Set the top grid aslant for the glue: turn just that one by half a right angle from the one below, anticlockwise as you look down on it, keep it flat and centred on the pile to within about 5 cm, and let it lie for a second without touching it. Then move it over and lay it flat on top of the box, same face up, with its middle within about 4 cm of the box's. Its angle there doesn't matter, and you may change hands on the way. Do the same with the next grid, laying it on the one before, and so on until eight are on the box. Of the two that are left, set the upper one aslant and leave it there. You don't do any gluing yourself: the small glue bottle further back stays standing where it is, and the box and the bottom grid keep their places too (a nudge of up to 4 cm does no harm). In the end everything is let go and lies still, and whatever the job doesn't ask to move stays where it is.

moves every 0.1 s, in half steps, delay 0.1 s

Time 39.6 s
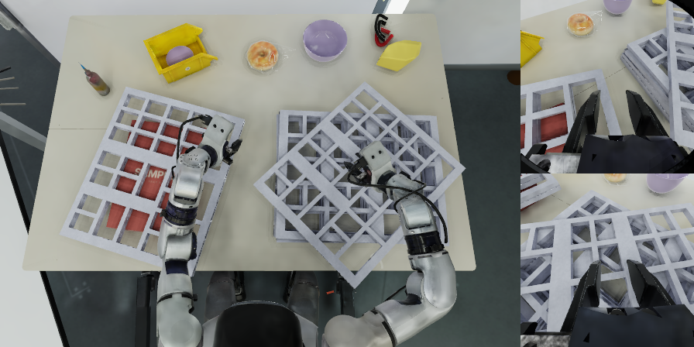C575 R552694310456563565583500556035e574657236 L481692325547562562581497442035e452674257

R541484507500526503500 L583492495502510504500
R542484505502526501500 L587492491502512504500
R543484507502526501500 L587492488503510503500
R545484505502526501500 L584492485503510503500
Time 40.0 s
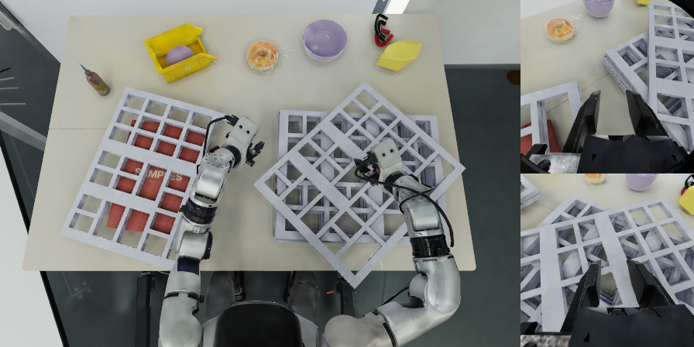C575 R559692311466562570590500543035e575655234 L496692324550563559578497437035e460674259

R543486507500526500500 L589490482503510503500
R546484506500526500500 L583494482503510503500
R547486505500528500500 L583500480503510503500
R548482508502528501500 L583506477504510501500
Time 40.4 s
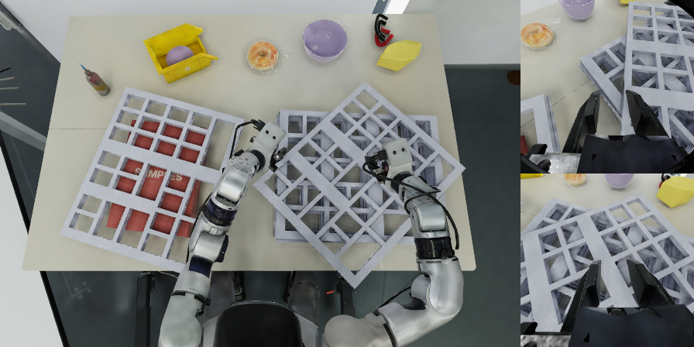C575 R565690312476563574595500530035e575655234 L510693320553563556574496433035e468674258

R548480508502528501500 L584506475506510502500
R532486505502518501500 L558500485507508501500
R527488504502516501500 L547504486506506502500
R527488504503516500500 L550500486506506502500
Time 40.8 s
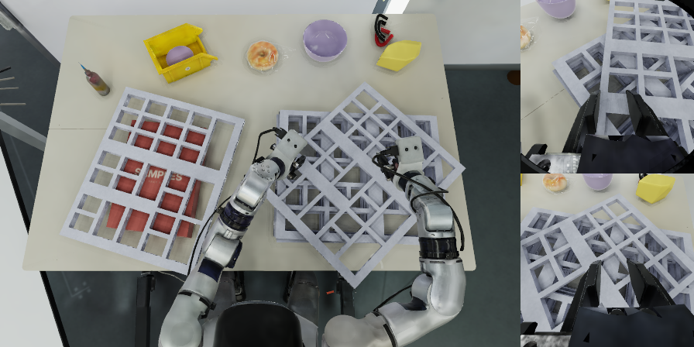C575 R572688313486563576598500518035e575654234 L520696317555563554572497431035e475674256

R530490504502518501500 L553506481503508503500
R517490504502510501500 L538502487504506501500
R517490504502510501500 L534494489507506501500
R516492503501508498500 L534492489507506501500
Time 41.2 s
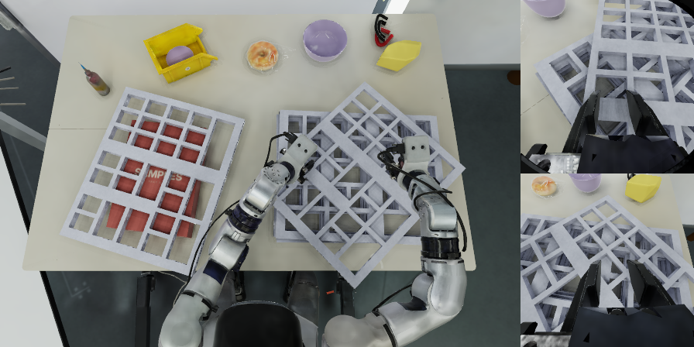C575 R575687314492563577599500510035e575654234 L526698315556564553571497429035e478675255

R516494503500510500500 L537496486504506501500
R513492503502508501500 L530498488504506501500
R512492504502508501500 L529494490504506501500
R512492504502506501500 L530490491506506499500
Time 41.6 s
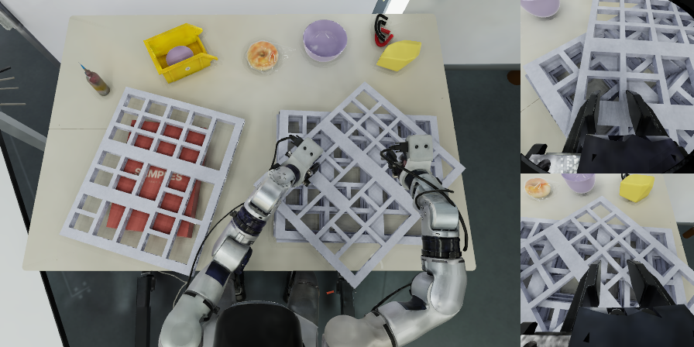C575 R577687314495563578600500506035e575653235 L529699313557563552570497429035e480675254

R513494503502506501500 L530494488504506501500
R512494502501506498500 L532490489507506501500
R509496502 L525490492507506501500
R507496501 L519488495506504502500
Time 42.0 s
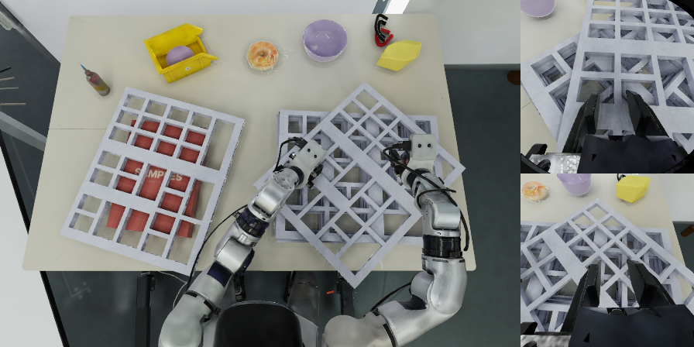C575 R579686314498563578600500503035e575653235 L532700312557563552569496428035e481675254

R503496503 L517488495504504501500
R502496501 L514490496504504501500
R503496503 L515488494506506499500
R502494501 L517486495506506499500
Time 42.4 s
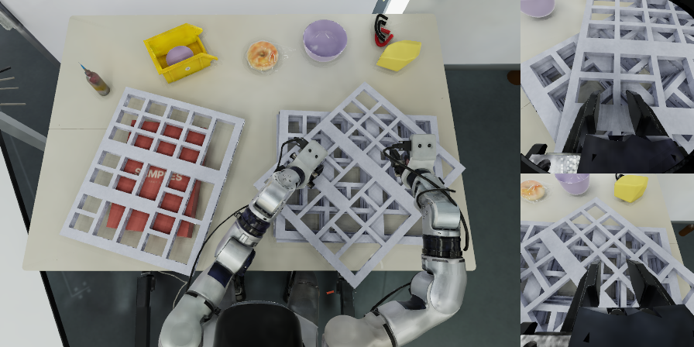C575 R579686314498563578600499503035e575653235 L532700312557564552569497428035e482674253

R503496500 L514488496504504501500
L507494498
L504498498
hold
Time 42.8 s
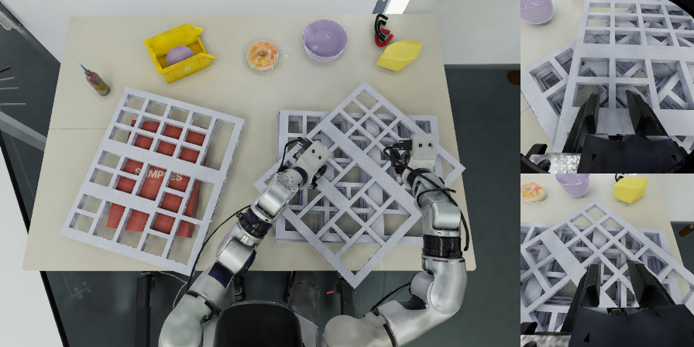C575 R579686314498562578600500502035e575653235 L534699311558562552568498427035e482674253

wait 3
L498518499
L497536500
L497532500
L500516500
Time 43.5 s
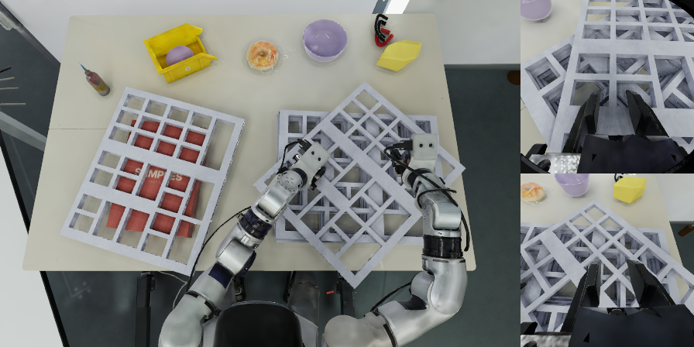C575 R579686314499562578600500502035e575653235 L534701312558562553568499427035e482675253

L500510497498500499478
L498510496497500500478
L498510496497500500487
L498510496
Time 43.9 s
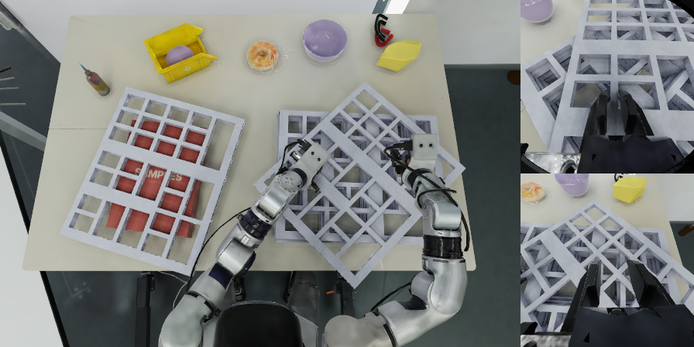C575 R579686314499562578600500502035e575653235 L534702312558561554568500427015e482676253

L498508496
L498508496
L498506496
L500506497497500500486
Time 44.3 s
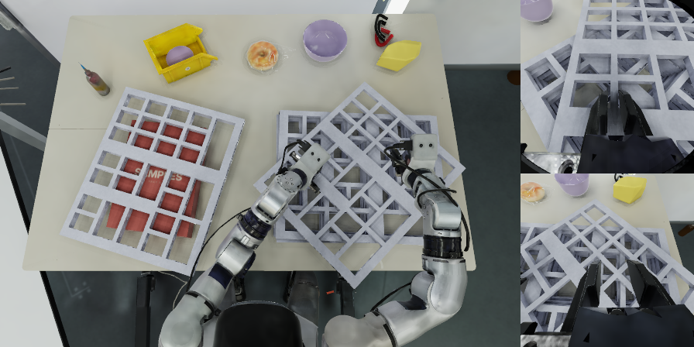C575 R579686314499562578600500502035e575653235 L534702312558561554568499427014e482676252

L500506497497500500486
L497506500499500502493
L498504499499500502493
L497504500499500502493
L494484501
L493462502
